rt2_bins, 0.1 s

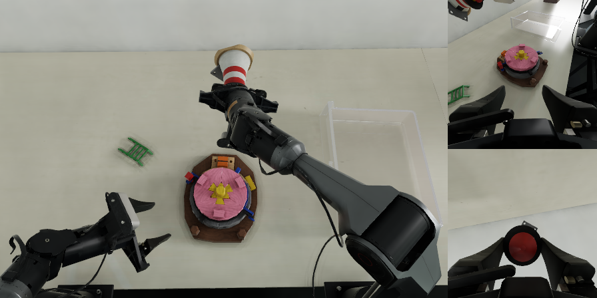R 440 -39 204, 78 8 -62, 6 98 19, 66. L 166 132 127, 37 -68 -63, -88 -48 0, 70. Camera 9 -10 834, 42 -1 -91, -1 -100 0

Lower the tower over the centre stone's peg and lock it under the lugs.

0 124 126 129 138 133 119 115 128 128 128 128 129 129 73
